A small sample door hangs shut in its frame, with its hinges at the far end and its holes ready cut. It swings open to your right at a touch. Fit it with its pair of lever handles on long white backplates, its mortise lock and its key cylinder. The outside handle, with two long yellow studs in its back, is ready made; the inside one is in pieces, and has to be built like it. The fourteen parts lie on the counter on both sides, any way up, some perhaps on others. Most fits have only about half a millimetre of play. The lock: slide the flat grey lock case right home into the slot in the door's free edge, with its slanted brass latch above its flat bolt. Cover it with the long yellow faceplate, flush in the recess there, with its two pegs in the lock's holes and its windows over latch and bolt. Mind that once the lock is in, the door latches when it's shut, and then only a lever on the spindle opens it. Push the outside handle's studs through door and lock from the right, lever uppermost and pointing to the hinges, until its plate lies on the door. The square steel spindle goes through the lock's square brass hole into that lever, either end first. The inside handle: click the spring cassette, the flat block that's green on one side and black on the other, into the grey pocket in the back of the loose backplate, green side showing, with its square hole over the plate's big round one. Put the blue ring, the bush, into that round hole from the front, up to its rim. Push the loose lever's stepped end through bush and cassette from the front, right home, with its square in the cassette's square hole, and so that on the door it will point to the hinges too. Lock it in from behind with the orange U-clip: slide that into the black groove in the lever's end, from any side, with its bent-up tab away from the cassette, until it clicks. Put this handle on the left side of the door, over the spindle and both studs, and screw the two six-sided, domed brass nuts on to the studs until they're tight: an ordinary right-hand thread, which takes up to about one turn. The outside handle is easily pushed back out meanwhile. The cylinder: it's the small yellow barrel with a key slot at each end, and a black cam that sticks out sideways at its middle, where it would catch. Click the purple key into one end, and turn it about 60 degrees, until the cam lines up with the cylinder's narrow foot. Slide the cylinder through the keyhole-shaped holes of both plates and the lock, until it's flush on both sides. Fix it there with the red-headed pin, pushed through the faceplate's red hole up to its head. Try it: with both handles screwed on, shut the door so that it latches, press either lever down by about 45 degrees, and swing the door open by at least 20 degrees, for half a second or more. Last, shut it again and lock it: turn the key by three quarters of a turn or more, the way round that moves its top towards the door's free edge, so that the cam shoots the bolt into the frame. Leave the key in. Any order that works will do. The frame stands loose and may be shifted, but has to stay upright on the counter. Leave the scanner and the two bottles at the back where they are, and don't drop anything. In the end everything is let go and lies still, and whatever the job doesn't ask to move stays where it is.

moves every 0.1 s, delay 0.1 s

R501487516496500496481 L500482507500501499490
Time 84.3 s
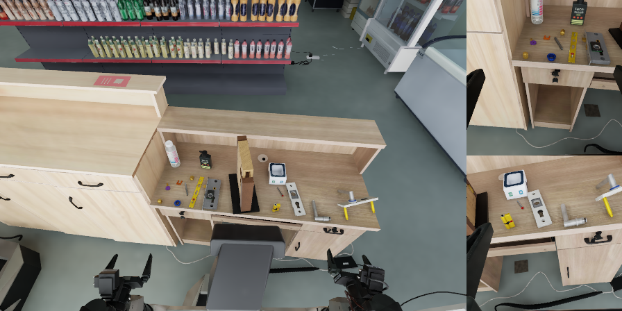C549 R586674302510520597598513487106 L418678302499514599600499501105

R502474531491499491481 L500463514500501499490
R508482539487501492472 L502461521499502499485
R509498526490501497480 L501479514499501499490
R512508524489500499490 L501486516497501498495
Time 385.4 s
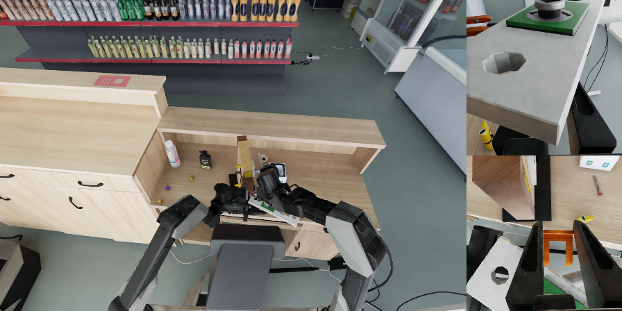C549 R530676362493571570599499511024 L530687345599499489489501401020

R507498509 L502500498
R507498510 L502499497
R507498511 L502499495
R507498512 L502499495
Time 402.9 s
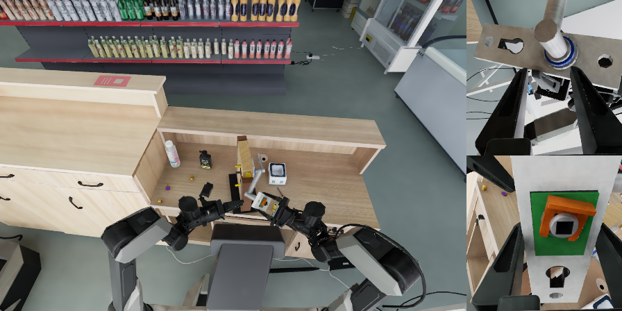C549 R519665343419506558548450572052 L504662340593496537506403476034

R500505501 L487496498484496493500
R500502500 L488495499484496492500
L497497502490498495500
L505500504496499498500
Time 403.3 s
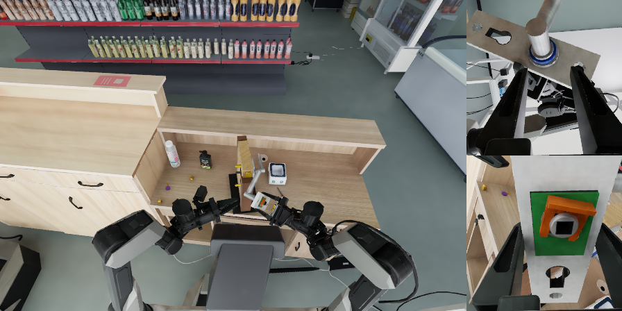C549 R519666343419507558548450573052 L501660339591496542498400497034

L508500504
L508501503498500499500
L508500503
L508500503498501500500
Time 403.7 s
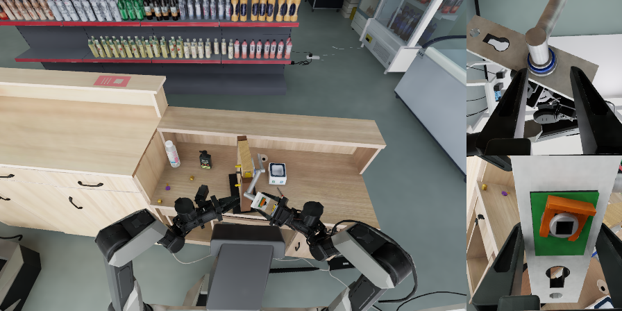C549 R519666343419507558547450573052 L503660342590497543497400499034

L508500503497501499500
L506499502
L503500500
hold
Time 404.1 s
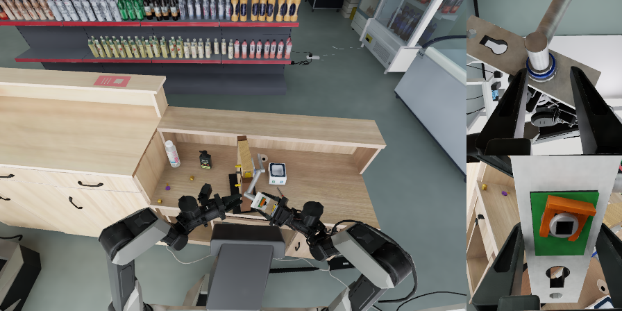C549 R519666343419507558547450573052 L505660343590497543496400501034

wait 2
L504502500
L506503500499500501500
L507504501
L507503501
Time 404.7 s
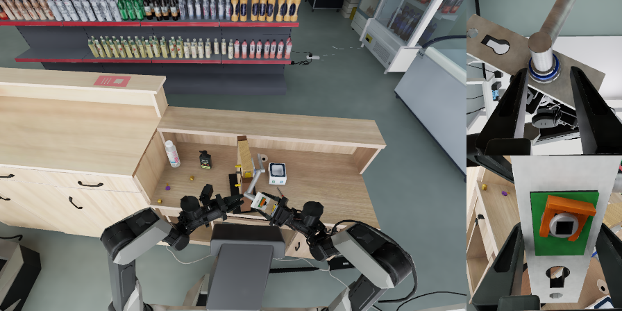C549 R519666343419507558547450573052 L507661343590498543497400502034

L507503500499501501500
L505502500
hold
hold
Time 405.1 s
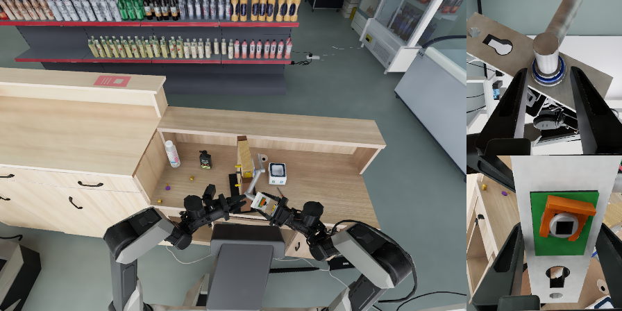C549 R519666343419507558547450573052 L508662343591499542497400503034

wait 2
L505500502
L508500504
L509500504500499499500
L505500503
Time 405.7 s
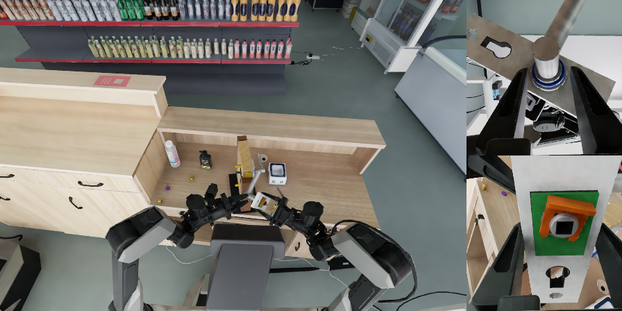C549 R519666343419507558547450573052 L511662344590499543497400503034

L505500502
L506499503
L507499503
L507501503
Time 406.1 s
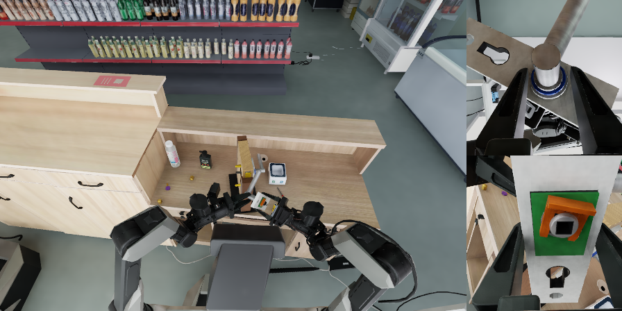C549 R519666343419507558547450573052 L513662345590498543497400503034

L505500503
L503500502
hold
L500500500500499499482
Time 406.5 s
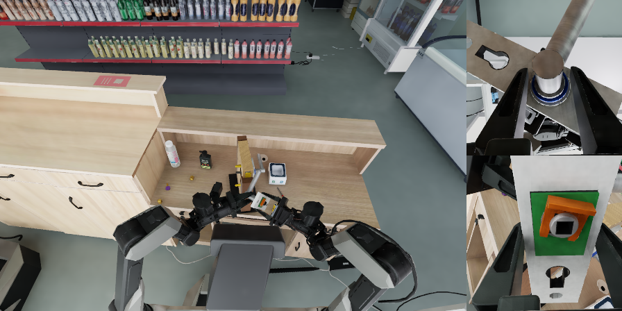C549 R519666343419507558547450573052 L514662345590498543497400503034

L500500500500500499482
L500500499499500500491
hold
hold
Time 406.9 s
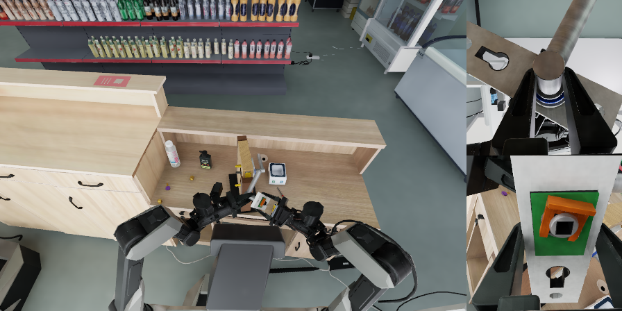C549 R519666343419507558547450573052 L514662346590498543496400503020

hold
L500499500500500499480
hold
hold
